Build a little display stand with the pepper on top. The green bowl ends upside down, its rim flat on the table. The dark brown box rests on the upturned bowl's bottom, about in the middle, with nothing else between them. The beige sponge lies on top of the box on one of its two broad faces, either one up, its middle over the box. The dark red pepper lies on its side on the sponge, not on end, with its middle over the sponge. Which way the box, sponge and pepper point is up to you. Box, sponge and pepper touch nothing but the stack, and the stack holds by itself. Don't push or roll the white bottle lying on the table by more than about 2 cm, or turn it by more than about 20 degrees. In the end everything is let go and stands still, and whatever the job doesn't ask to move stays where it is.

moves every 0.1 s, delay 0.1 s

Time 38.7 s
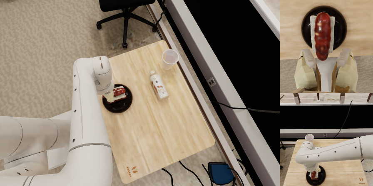C576 R454686292500600500530500405068e448570213

R489489485
R497495495
hold
hold
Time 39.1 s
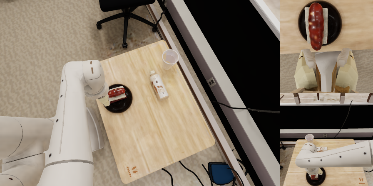C576 R450682287501600500530500404068e439566207

hold
hold
hold
hold
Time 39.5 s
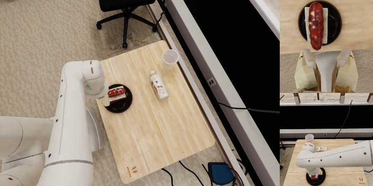C576 R450682287501600500530500405068e439566207

hold
hold
hold
hold
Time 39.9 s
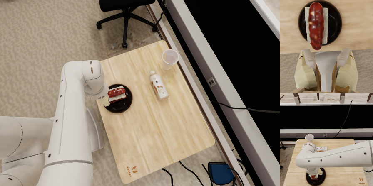C576 R450682287501600500530500405068e439566207

hold
hold
hold
hold
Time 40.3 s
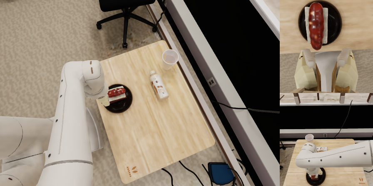C576 R450682287501600500530500405068e439566207

done
